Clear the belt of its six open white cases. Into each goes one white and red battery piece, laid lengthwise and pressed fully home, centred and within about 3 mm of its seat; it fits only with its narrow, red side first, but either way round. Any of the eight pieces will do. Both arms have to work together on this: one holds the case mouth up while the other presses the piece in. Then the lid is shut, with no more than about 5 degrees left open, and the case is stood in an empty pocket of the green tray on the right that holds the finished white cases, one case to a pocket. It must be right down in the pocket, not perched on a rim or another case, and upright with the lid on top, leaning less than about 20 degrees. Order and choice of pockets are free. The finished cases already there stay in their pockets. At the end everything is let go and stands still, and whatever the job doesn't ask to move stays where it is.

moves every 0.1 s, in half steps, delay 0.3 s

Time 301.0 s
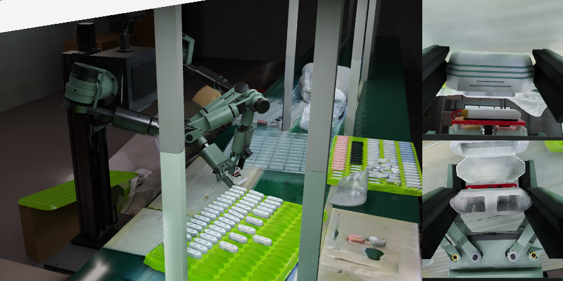C520 R523697693483598513439500421054e474640647 L527711690564562455558500582062e533629766

L493502504
L493502504
L495502503
L497502502
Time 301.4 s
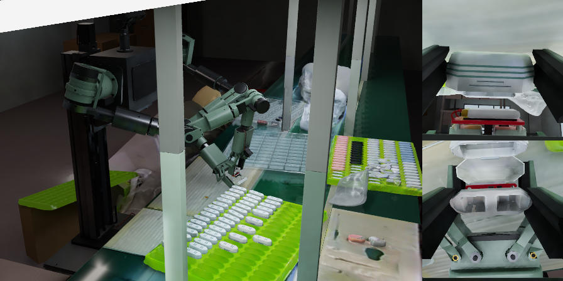C520 R523697693483598513439500421054e474640647 L527711690565561455557500582062e533630766

hold
hold
hold
R505504497500498500490
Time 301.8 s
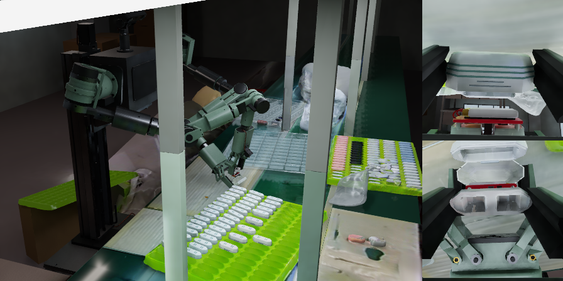C520 R523697693483598513439500421054e474640647 L526711691565561455557500582062e532630766

R510508493502496499490
R507516496
R503522498
R498516501
R495508503
R492504506
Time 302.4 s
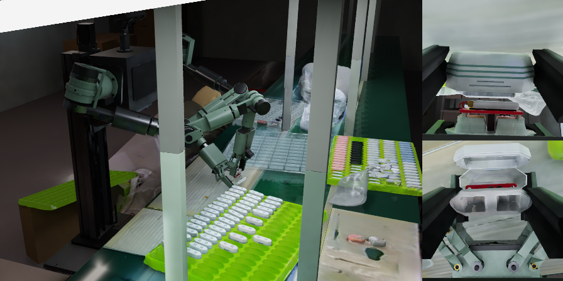C520 R525700692484598514440501420054e473640648 L526711691565561455557500582062e532630766

R491502504
R495502503
R497502502
R502500499
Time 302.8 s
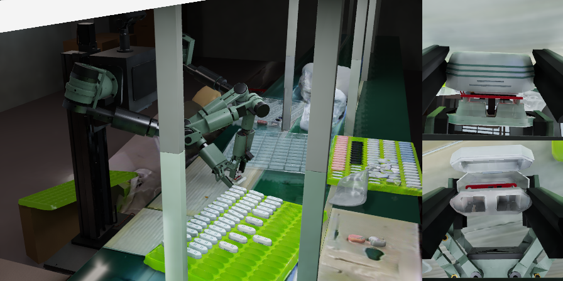C520 R525701692485598514439502420054e473641648 L526711691565561455557500582062e532630766

R508500494
R505502497
hold
hold
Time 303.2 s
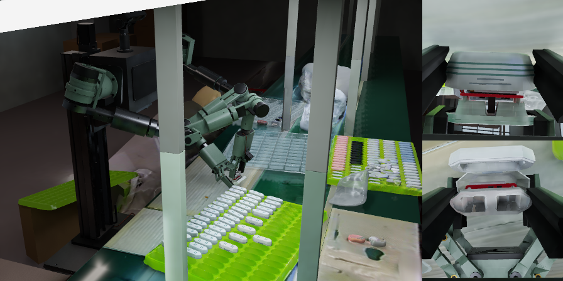C520 R524701693484598513440501420054e472641648 L526711691565561455557500582062e532630766

hold
R497498502
R493498504
R493500507497500499490
R493500507
